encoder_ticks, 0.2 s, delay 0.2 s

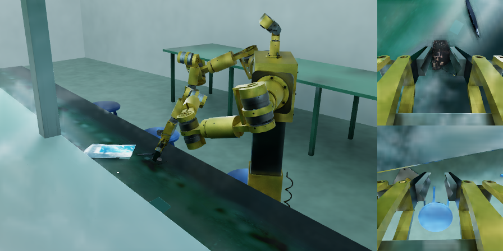R joints -28 66 47 -106 62 123 39, 370 -215 111, 12 8 -99, 58 -81 1, 27. L joints 17 104 -4 -62 -47 88 -84, 488 6 35, 42 -6 -91, -12 -99 1, 35. Camera 77 1766 859, 13 -93 -34, -99 -14 0
1731,2799,2585,844,2759,3450,2495,27,2245,3228,2001,1344,1516,3044,1093,35

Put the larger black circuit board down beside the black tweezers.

1731,2799,2585,844,2759,3450,2495,28,2235,3241,2054,1402,1479,2980,1105,30
